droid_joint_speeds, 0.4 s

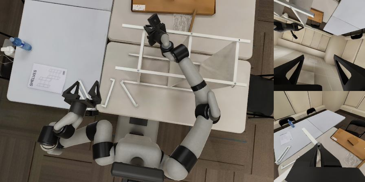R joints -68 24 -46 -83 66 36 -10, 618 55 529, 56 69 -46, 77 -64 -2, 8. L joints 23 68 118 -141 23 -47 -87, 278 250 673, 93 -2 -37, -12 94 -33, 89. Camera 227 38 1309, 8 2 -100, 15 -99 0

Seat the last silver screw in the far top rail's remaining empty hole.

[0.00, -0.01, 0.00, -0.02, 0.01, 0.01, 0.03, 0.98, 0.00, 0.00, 0.00, 0.00, 0.00, 0.00, 0.00, 0.01]
